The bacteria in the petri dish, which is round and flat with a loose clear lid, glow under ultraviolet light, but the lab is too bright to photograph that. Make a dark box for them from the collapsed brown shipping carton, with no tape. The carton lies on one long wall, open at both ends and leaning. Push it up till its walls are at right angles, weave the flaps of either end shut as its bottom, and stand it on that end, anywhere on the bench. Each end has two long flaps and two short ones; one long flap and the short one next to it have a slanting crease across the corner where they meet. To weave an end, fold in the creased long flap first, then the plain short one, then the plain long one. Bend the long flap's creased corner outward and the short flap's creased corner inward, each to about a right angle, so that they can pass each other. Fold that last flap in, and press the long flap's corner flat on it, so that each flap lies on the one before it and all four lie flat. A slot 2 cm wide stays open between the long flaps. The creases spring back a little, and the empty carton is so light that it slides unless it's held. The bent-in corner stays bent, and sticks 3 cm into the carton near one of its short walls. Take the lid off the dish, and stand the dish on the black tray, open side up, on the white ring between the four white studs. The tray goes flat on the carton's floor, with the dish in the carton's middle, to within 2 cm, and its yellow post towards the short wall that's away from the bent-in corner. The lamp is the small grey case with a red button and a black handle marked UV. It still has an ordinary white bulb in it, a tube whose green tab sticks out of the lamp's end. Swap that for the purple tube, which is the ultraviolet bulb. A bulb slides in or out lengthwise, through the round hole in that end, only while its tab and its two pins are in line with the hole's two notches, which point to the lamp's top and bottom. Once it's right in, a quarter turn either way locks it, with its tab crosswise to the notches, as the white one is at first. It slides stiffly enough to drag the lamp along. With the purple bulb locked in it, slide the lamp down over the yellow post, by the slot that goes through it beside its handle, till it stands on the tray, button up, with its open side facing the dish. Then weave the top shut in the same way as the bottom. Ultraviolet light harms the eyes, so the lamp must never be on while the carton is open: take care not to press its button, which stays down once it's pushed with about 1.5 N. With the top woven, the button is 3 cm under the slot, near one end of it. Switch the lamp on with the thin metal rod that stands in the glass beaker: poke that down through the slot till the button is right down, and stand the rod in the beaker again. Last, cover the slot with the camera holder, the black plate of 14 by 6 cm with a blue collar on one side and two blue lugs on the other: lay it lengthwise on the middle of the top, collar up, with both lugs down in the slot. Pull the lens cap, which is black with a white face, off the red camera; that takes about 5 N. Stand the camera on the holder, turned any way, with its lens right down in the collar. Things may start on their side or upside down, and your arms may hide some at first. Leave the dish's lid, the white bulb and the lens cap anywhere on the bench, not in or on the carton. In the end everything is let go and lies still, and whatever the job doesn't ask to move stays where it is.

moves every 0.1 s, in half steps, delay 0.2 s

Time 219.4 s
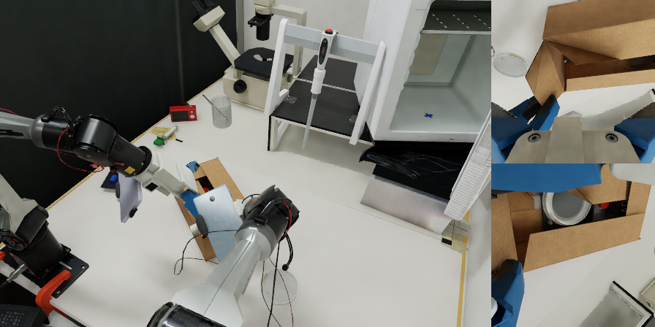C544 R499673387482582554461444573002 L477659385553583519472496596000

L495512429512510479500
L497516430513512477500
L505520438516514476500
L510524442518516477500
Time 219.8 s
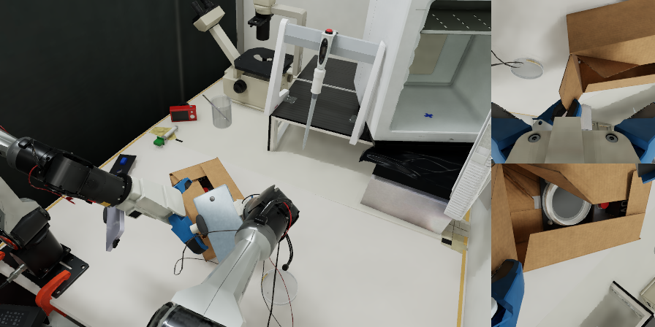C544 R499673387482582554461444573002 L474661374561576522476492597000

L521530452519518477500
L528538460521518480500
L542550475523516485500
L550556487521516489500
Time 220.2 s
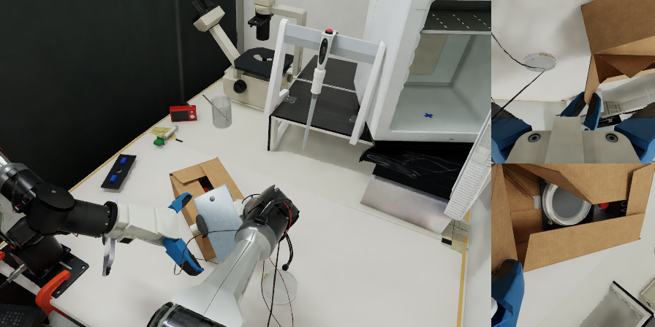C544 R499673387482582554461444573002 L475664365573564523482485597000

L553554501517512494500
L551552511511508498500
L530534529506502500500
L510518536
